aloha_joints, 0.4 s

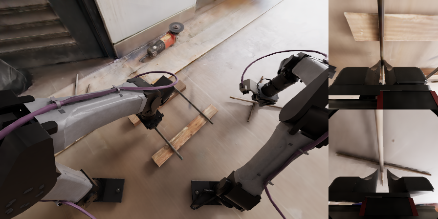R joints -31 135 109 -65 -4 -111, 385 -488 20, 2 7 -100, 98 -18 1, 27. L joints -38 103 66 -52 -10 -81, 242 30 46, 13 11 -99, 67 -74 1, 10. Camera 68 -15 578, 43 0 -90, 3 -100 1
[-0.669, 1.789, 1.160, -0.906, -0.167, -1.407, 0.11, -0.542, 2.360, 1.907, -1.135, -0.065, -1.936, 0.32]

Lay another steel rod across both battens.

[-0.667, 1.802, 1.158, -0.898, -0.164, -1.406, 0.00, -0.542, 2.373, 1.921, -1.145, -0.065, -1.936, 0.31]
